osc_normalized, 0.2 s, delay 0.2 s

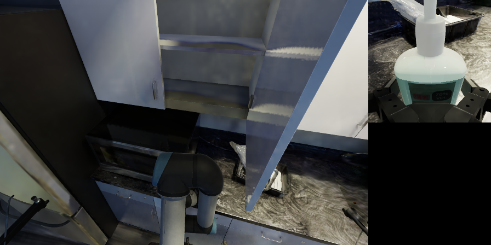R 430 -50 85, 51 -75 -43, -83 -56 0, 85. Camera -80 84 992, 78 5 -62, 6 -100 0

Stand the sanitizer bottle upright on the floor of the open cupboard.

[-0.001, 0.001, 0.002, 0.000, -0.004, -0.006, 0.33]
